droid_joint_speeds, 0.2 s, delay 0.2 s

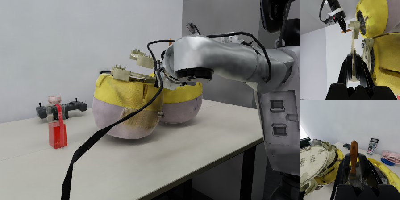R joints -81 -40 16 22 55 46 11, 465 -65 312, 80 59 -10, 58 -81 -7, 18. L joints -40 101 -43 -33 15 3 23, 315 121 260, 77 -63 6, 20 16 -97, 4. Camera -239 652 319, 74 -64 -21, -65 -76 0

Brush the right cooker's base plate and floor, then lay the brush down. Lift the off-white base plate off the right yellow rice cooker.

[-0.40, -0.37, 0.31, 0.46, -0.35, -0.18, 0.72, 1.00, 0.00, 0.00, 0.00, 0.00, 0.00, 0.00, 0.00, 1.00]
